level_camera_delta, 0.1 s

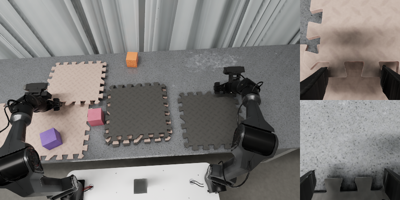R 361 751 534, -2 81 58, 100 0 3, 87. L -478 729 431, -5 85 53, 100 2 6, 71. Camera 795, -2 85 52, 100 2 0

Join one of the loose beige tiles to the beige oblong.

R500500500500500500501 L476496523511498499489
